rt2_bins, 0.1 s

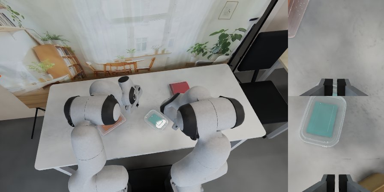R 369 -242 94, 12 15 -98, 82 -57 1, 5. L 512 31 91, -12 -23 -97, 88 -48 1, 5. Camera -131 20 1182, 55 -4 -83, -10 -99 -2

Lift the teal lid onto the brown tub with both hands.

0 125 136 125 130 127 121 230 127 122 126 128 128 119 233
